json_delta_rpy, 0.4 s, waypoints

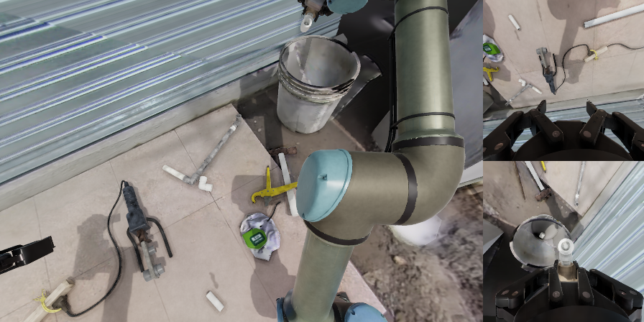R 792 -465 487, 45 -16 -88, 66 72 21, 35. L 370 337 413, 46 1 -89, 0 100 1, 88. Camera 162 -28 899, 46 -16 -87, -33 -95 0

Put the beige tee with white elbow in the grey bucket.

{"right": {"position": {"x": 15.2, "y": -48.3, "z": -147.1}, "rotation": {"roll": -0.1, "pitch": 0.1, "yaw": 0.1}, "grip": 0.00}}
